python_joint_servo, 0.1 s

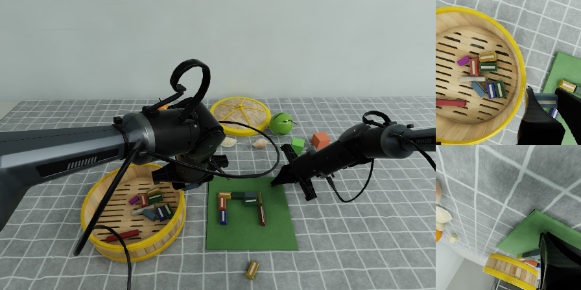R joints 6 117 -66 53 46 33, 382 -130 19, 10 60 -79, -89 -30 -34, 0. L joints -44 104 -79 21 62 -73, 325 82 101, 30 12 -95, 32 -95 -2, 30. Camera 4 27 507, 73 -1 -68, -1 -100 0
right.servo_j([0.098, 2.039, -1.153, 0.920, 0.806, 0.576])
right.gripper.move(0.000)
left.servo_j([-0.776, 1.808, -1.381, 0.371, 1.080, -1.267])
left.gripper.move(0.030)

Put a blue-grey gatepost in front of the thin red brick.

right.servo_j([0.098, 2.041, -1.152, 0.911, 0.804, 0.579])
left.servo_j([-0.863, 1.839, -1.434, 0.369, 1.103, -1.285])
left.gripper.move(0.025)
